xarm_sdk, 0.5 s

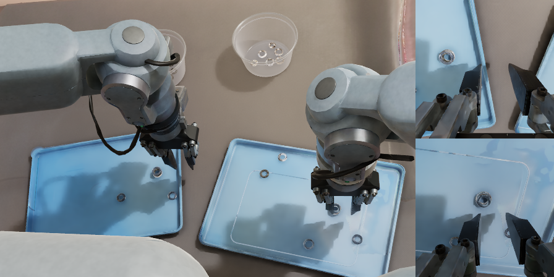R 340 -225 37, 0 0 -100, -1 -100 0, 27. L 412 38 42, 0 0 -100, 0 -100 0, 28. Camera -3 -199 860, 49 21 -85, 11 -98 -18
right.set_servo_cartesian([340.4, -224.9, 36.9, -179.9, 0.0, -0.3])
right.set_gripper_position(230)
left.set_servo_cartesian([412.0, 38.0, 42.4, -179.9, 0.0, 0.1])
left.set_gripper_position(237)

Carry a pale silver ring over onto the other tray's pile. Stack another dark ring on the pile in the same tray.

right.set_servo_cartesian([305.9, -246.3, 36.0, -179.9, 0.0, -0.2])
right.set_gripper_position(245)
left.set_servo_cartesian([418.3, -83.5, 38.2, -180.1, -0.2, 0.3])
left.set_gripper_position(243)
